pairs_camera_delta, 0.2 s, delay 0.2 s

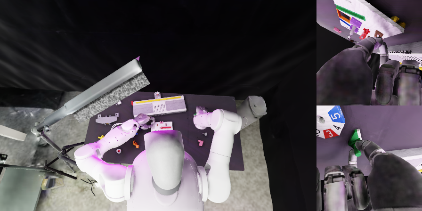R 302 75 1353, 1 40 92, -51 79 -34, 9, tips -39 -86 194, -40 -103 194, -26 -79 97, -5 -80 91, 14 -85 82. L -34 142 1307, 59 39 71, 24 -92 31, 0, tips -35 98 185, -37 104 187, -22 83 95, -3 85 90, 15 90 78. Camera 1301, -1 -40 -91

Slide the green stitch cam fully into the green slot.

R: position x=+0 y=+0 z=+0 grip=-9 | L: position x=-7 y=-1 z=+8 rotation rx=-5.7 ry=+3.2 rz=-7.6 thumb thumb_x=+0 thumb_y=+0 thumb_z=+0 index index_x=+0 index_y=+0 index_z=+0
